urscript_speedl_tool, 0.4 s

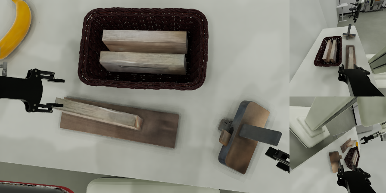R 132 673 19, -63 64 44, -50 -77 41, 43. L -317 690 167, 60 80 6, -5 11 -99, 47. Camera 850, -17 96 21, 99 17 0

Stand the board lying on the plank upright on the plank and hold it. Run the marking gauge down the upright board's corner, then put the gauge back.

speedl(in_tool([0.021, -0.018, 0.039, 0.20, -0.01, -0.24]), a=5) # right
rq_move(77) # right
speedl(in_tool([0.026, 0.018, 0.034, -0.23, -0.16, 0.12]), a=5) # left
rq_move(58) # left
